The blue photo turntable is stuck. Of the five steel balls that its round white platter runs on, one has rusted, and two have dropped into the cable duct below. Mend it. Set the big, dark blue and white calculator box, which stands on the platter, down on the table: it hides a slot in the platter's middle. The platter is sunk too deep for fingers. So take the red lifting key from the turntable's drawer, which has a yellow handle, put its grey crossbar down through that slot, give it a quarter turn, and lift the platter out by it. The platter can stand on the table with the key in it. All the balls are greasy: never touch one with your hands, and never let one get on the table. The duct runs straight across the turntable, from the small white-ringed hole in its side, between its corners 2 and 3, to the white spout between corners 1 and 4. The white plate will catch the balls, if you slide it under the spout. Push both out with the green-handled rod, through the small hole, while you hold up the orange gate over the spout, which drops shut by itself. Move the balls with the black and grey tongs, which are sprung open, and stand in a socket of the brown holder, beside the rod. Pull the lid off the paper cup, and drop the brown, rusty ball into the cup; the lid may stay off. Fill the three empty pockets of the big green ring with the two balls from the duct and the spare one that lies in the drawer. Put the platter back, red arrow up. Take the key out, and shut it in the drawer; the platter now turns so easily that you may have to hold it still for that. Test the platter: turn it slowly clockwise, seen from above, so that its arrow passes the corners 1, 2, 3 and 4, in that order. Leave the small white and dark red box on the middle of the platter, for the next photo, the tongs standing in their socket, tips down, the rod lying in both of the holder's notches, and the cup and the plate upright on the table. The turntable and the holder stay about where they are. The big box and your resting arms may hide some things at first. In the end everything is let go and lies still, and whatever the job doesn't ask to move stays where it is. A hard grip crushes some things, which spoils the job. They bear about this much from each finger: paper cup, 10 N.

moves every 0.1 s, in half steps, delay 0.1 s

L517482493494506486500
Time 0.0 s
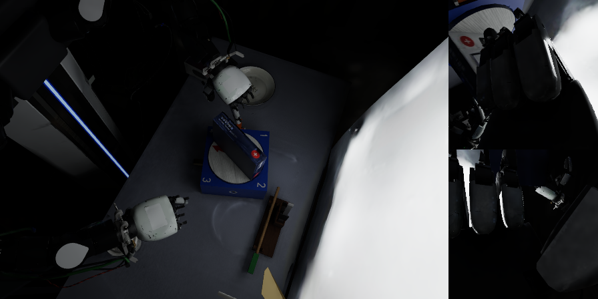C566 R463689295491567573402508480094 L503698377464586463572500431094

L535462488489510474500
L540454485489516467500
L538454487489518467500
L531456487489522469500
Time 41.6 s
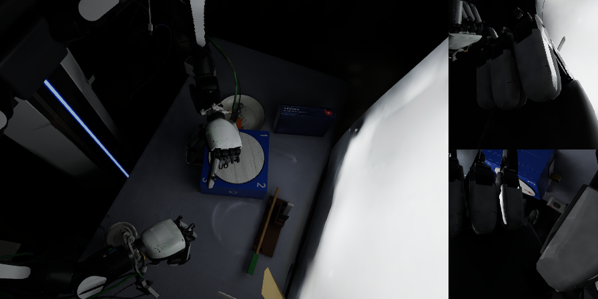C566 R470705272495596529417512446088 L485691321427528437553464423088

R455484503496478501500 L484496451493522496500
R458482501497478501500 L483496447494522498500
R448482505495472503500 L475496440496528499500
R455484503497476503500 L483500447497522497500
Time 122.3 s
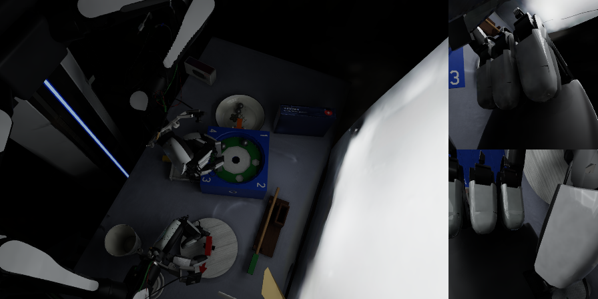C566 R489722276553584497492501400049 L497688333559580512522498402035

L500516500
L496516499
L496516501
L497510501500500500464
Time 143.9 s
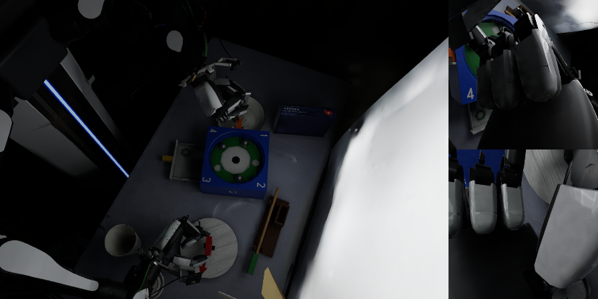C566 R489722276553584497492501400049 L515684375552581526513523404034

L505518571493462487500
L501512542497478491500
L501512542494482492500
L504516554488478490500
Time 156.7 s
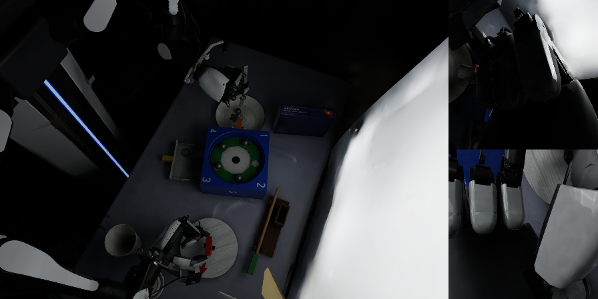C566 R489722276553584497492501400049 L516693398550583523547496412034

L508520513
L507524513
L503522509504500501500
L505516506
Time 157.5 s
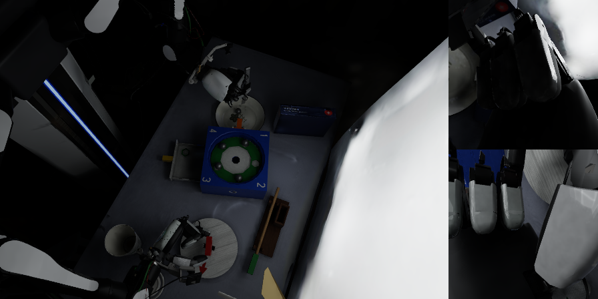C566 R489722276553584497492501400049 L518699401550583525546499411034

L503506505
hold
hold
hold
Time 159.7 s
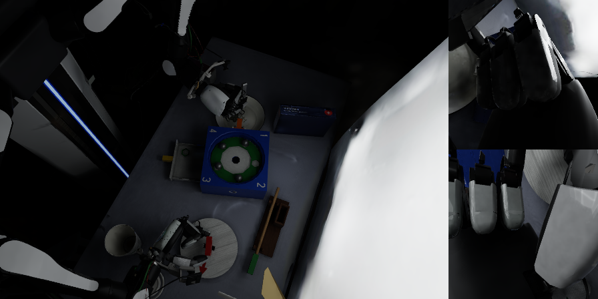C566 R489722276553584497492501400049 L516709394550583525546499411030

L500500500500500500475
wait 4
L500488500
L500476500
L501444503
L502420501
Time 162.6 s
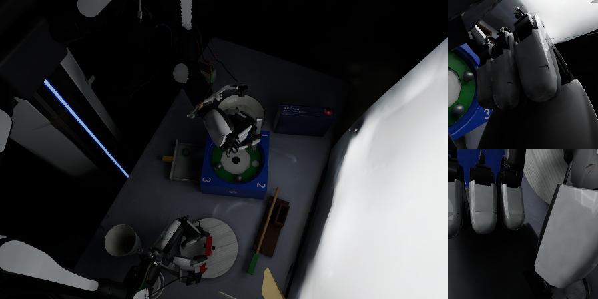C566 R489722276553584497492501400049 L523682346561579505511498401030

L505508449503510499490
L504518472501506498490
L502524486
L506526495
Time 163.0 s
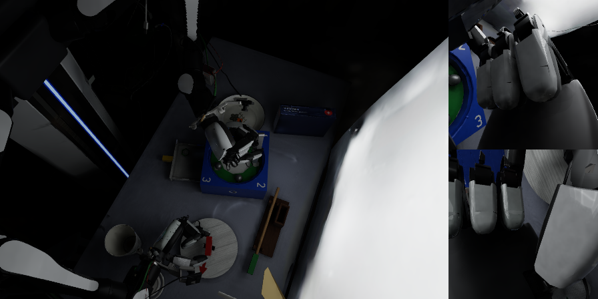C566 R489722276553584497492501400049 L524684337561579502505498400030

L503522497
L501516496
L501508496
L503510497
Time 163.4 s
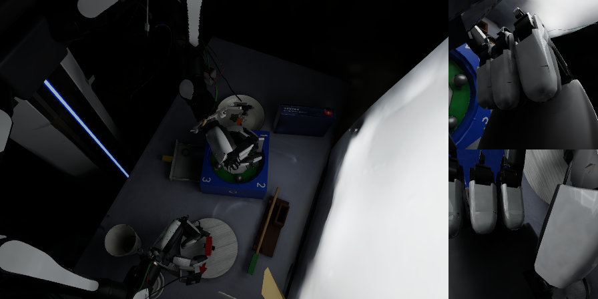C566 R489722276553584497492501400049 L525689337561579503505499400030

L505510497
L505512497
L504508499
L503502499
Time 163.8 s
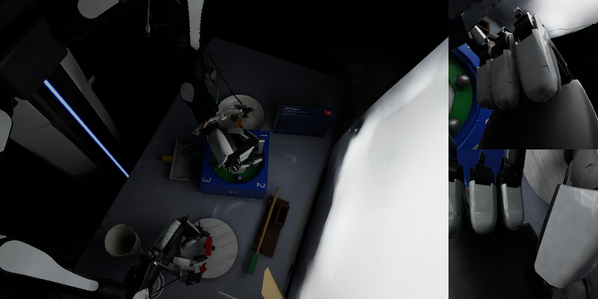C566 R489722276553584497492501400049 L525692337561579503505499400030

hold
hold
hold
L501498498501502498514
L501498498500502500513
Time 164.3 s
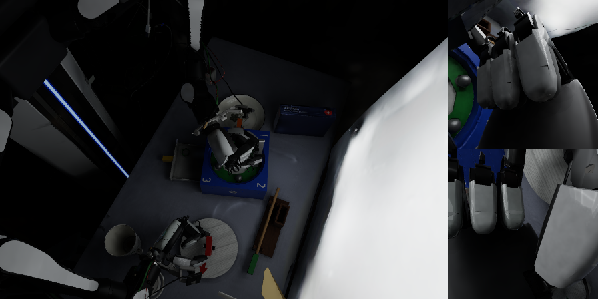C566 R489722276553584497492501400049 L525692337561579503505499400030

L500500500500500500511
L500500500500500500506
hold
hold
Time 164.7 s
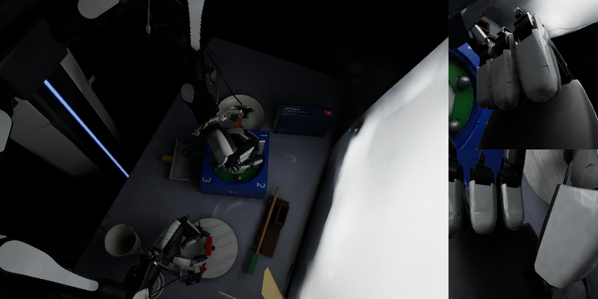C566 R489722276553584497492501400049 L525692337562578502505499400034

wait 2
L498468499
L498434499
L513436473501506503500
L528464450504512508500
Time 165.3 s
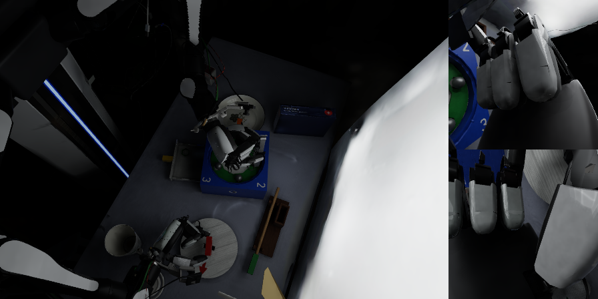C566 R489722276553584497492501400049 L526685336562578503505500400035

L532486445505512512500
L535494440503516509500
L541498435502522507500
L545502435505524506500
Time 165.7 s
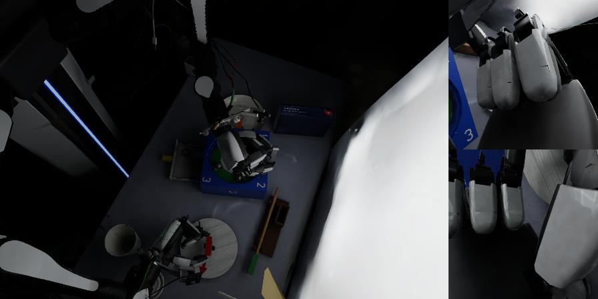C566 R489722276553584497492501400049 L532681326557582499495503400035

L533502462503514503500
L531506460503514505500
L534514446504518508500
L542516433503522509500
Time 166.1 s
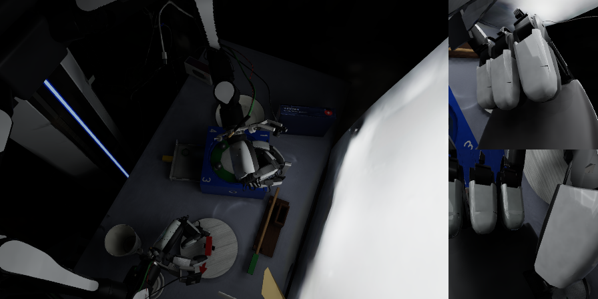C566 R489722276553584497492501400049 L538682317554584495482505402035

L528510456503514505500
L526514458500510508500
L524520449497512510500
L528524444495514509500
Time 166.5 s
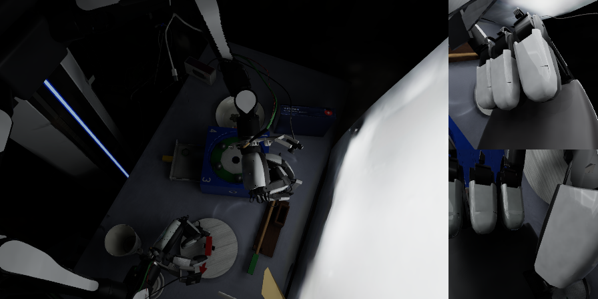C566 R489722276553584497492501400049 L543685307549587490471505404035

L522522455498510508500
L516528469498506506500
L511528478499504504500
L507530485499504504500
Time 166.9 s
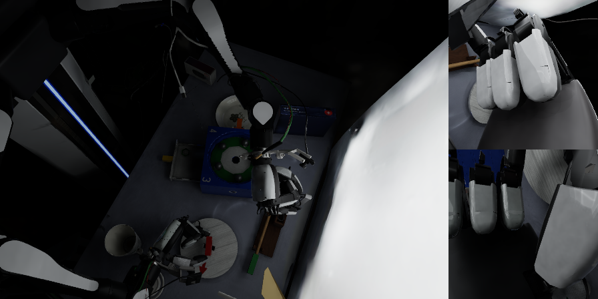C566 R489722276553584497492501400049 L548688299545588484466501406035

L504524487
L503520490499502504500
L503516490
L502510492
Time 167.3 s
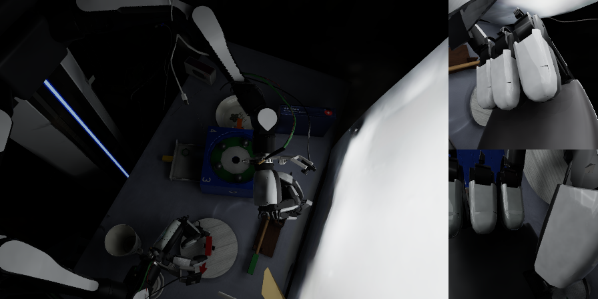C566 R489722276553584497492501400049 L549692297543589483464500407035

L501512496
L499516497
L496518499
L496512499
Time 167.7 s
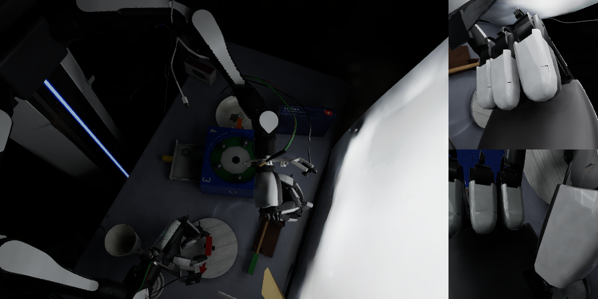C566 R489722276553584497492501400049 L549694296543589483464499407035

L498504499
hold
hold
hold
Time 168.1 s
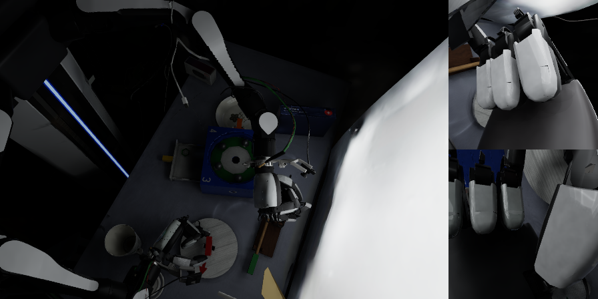C566 R489722276553584497492501400049 L549696297543589483464500407035

hold
R500488500 L498508499499502497500
R500474500 L496516501
R500446500 L493524502499500496500
R501420503 L491528501500500494500
R505426504504498495490 L491520501
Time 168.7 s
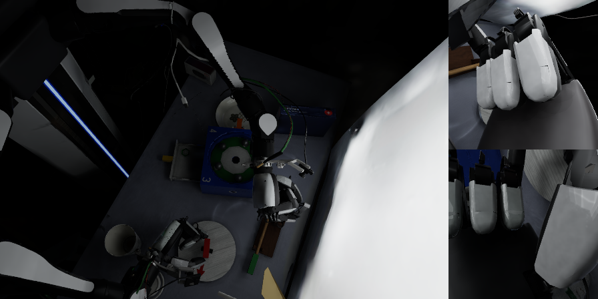C566 R488720274549587493491497400049 L549697297546587481463499407035

R506418508507498492490 L489518503497500495500
R503414511506496495490 L488518505495500490500
R503424511506496494490 L486518504498500493500
R506418508505498491490 L487526507499500496500
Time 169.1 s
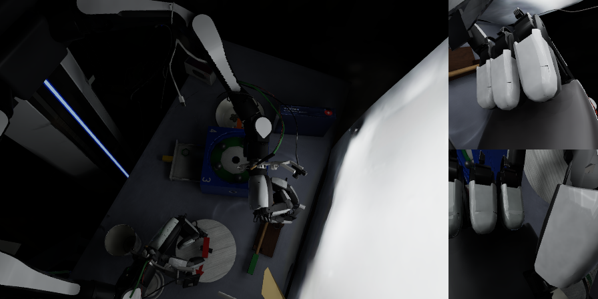C566 R488708274549587493491497400049 L547700296550584478462499407035

R501422509504498495490 L490524505498500493500
R502422513507496492490 L491522503
R501432511507496492490 L491520501501500498500
R499444510504496493490 L494516500
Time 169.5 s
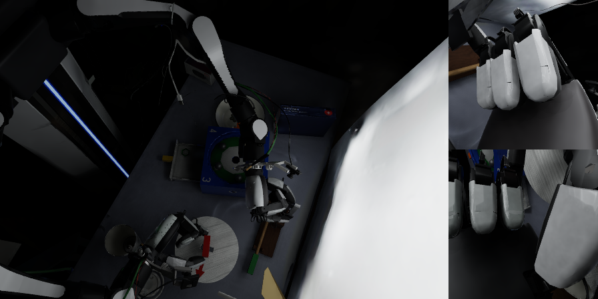C566 R489698273549587492490497401049 L546704298554581478463499407035

R500446513506496494490 L494516500498500499500
R500452513506496494490 L496512501
R500460513504496495490 L496512501
R500464515504496495490 L497510501
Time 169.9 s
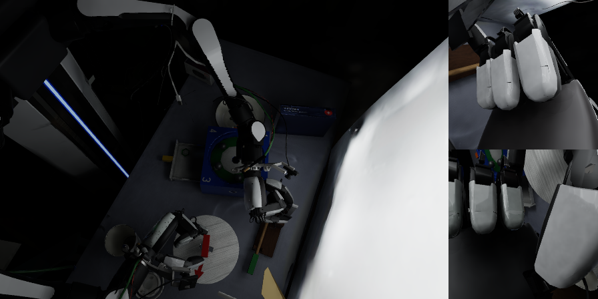C566 R489691273550587492490497401049 L545706298555580478464499407035

R500468515506496494490 L498506499501502498500
R500476515506496494490 L496510499
R498484514506494495490 L498514499
R500486515506494495490 L497520501
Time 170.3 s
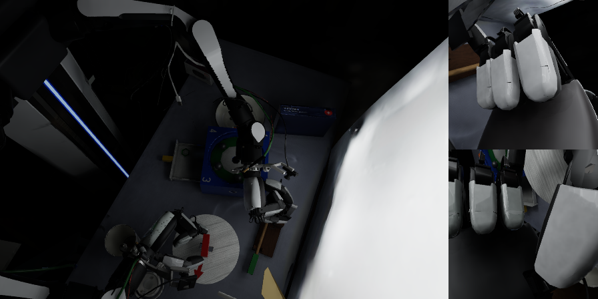C566 R489689273550586492489497401049 L545707297556580477463499407035

R500486515504494495490 L497514501
R500486515503496497490 L498508499
R501490511
R500492506
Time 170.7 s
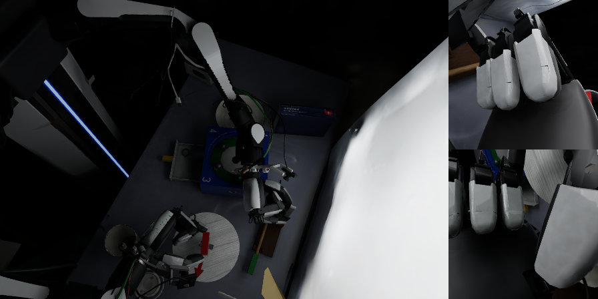C566 R489688274551586494491498400049 L545709298556580477463500407035

R499496504
hold
hold
hold
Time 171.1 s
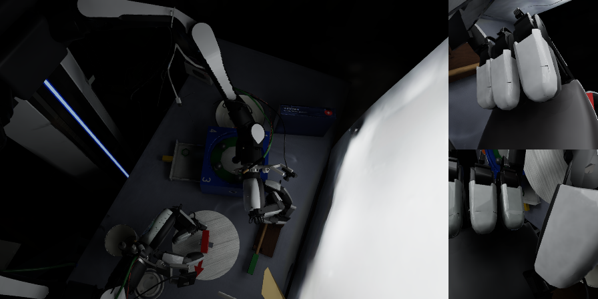C566 R489687275552586495491499400049 L545709297556580477463500407035

hold
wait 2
L499502502500500500524
L499502502500500500524
L499502502500500500518
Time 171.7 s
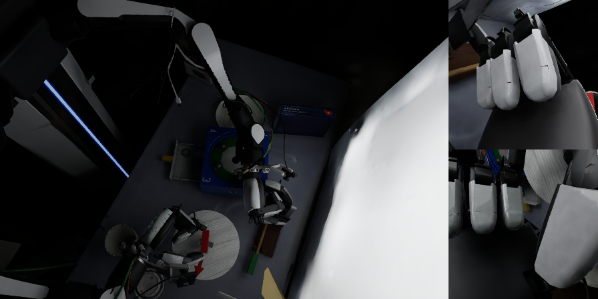C566 R489687275552586495491499400049 L545709297556580477463500407043

L502498501500500500511
L503494499500500500508
L503496499499500497506
L502498501499500497505
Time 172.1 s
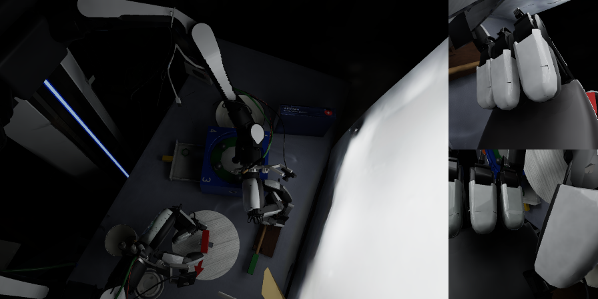C566 R489687275552586495491499400049 L545710298556580478463500407053

hold
hold
L487474508
L473450519
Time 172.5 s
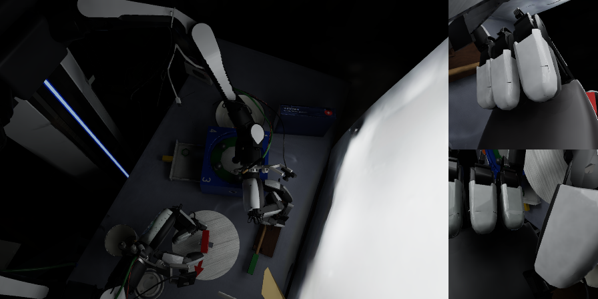C566 R489687275552586495491499400049 L544709298556580478463500407054

L465442537499494504500
L466448554498488506500
L472470550500490506500
L484484558504484508464
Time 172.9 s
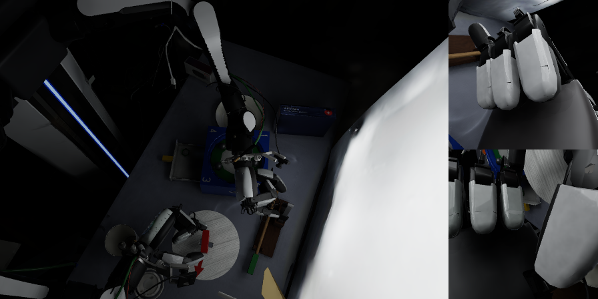C566 R489687275552586495491499400049 L539699304555581478467497406054

L495486570507476511464
L496490561507478511475
L501484563513478510490
L504482568519474512500
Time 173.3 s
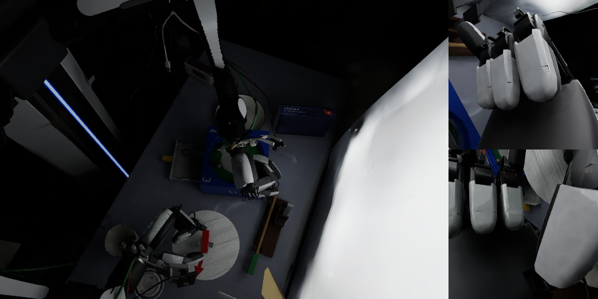C566 R489687275552586495491499400049 L538697316552585490481500402024

L502484547515482507500
R513500527503510499490 L503488543513484506500
R525500554503520499490 L500490546517482507500
R528502572502520501490 L500488548517480507500
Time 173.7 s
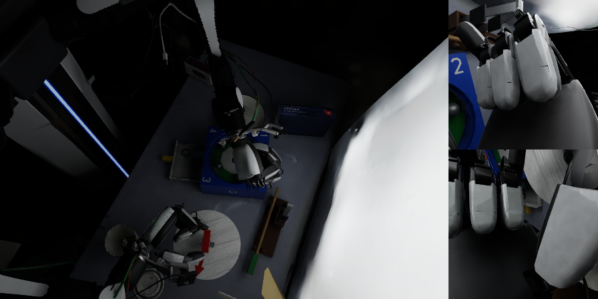C566 R490687276551585492485499401049 L539695325546589505493509401023

R525500581502520501490 L506480554517480505500
R529498582501524498490 L506480561517480507500
R526500577501522498490 L503486558513480510500
R525500581500520500490 L507486559514482515500
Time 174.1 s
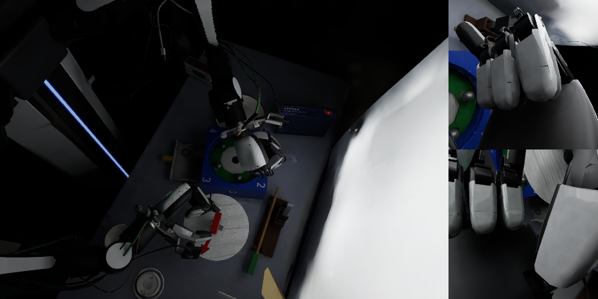C566 R496687288550585483468500405049 L539692335539590521506520402023

R524500583499522502490 L508488561512484521500
R523498580500520500490 L509488557508486521500
R524498585498518499490 L513490552510486522500
R526498586497520501490 L512492548509486526500
